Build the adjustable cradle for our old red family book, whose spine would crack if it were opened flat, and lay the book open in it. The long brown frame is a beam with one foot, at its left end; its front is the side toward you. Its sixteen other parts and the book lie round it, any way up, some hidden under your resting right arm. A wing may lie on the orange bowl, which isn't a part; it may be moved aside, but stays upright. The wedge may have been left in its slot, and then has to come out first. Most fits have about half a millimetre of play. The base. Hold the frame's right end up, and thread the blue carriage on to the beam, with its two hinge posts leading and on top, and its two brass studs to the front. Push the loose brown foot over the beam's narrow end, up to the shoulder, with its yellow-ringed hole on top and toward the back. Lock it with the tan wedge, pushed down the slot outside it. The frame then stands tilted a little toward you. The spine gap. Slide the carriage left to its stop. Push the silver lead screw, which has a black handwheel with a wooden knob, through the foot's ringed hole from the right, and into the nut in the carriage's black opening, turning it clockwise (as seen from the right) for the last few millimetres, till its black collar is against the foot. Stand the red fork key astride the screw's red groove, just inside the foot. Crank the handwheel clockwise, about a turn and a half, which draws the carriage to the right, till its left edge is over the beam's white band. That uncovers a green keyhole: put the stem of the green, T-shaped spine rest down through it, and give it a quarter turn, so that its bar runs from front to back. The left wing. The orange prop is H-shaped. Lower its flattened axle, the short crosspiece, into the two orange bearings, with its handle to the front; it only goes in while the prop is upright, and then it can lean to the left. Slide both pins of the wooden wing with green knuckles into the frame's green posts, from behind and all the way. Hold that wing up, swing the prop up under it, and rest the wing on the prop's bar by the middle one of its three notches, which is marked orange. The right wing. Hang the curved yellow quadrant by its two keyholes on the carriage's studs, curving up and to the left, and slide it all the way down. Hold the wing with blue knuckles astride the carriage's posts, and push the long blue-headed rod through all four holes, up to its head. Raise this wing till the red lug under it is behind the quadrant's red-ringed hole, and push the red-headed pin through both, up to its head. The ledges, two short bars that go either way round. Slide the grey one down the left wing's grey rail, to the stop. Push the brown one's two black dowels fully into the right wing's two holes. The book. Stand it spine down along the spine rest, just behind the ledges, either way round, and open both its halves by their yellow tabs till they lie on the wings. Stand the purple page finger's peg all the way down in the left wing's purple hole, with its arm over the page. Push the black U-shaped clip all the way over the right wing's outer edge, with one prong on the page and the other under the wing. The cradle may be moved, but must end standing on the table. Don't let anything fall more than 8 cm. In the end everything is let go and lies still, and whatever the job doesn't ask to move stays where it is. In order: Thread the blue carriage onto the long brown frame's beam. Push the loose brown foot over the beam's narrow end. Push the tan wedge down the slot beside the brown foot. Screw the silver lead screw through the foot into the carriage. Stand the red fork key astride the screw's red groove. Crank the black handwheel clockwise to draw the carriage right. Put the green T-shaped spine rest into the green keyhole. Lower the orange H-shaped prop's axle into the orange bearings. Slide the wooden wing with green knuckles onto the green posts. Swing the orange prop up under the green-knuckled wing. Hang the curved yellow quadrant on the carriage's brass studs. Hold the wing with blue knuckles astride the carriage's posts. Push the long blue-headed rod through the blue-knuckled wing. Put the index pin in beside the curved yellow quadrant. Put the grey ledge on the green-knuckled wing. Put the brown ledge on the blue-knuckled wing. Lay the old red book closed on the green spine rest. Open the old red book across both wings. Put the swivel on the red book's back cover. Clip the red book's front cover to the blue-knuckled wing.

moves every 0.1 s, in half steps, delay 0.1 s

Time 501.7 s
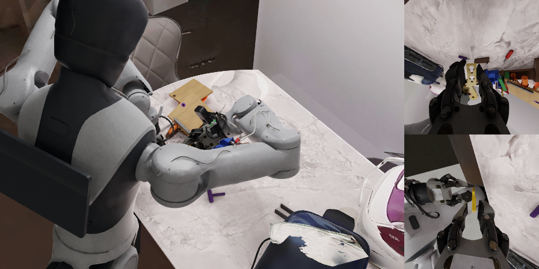C546 R483807529415551488552585494024e550740467 L470817526529594484473524593021e405698563

R486510495e498492508
R490508495e498490508
hold
hold
